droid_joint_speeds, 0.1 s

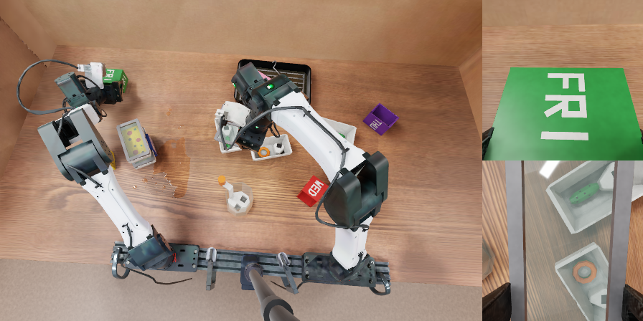R joints 39 116 108 -71 -6 -36, 328 28 165, 8 19 -98, 96 -28 3, 70. L joints 33 137 92 13 29 18, 557 519 57, 88 -1 -48, -1 -100 0, 81. Camera -19 39 858, 37 1 -93, 6 -100 1

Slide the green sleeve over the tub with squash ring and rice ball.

[-0.41, 0.00, 0.03, -0.21, -0.18, -0.85, 0.70, 0.00, 0.00, 0.00, 0.00, 0.00, 0.00, 0.58]
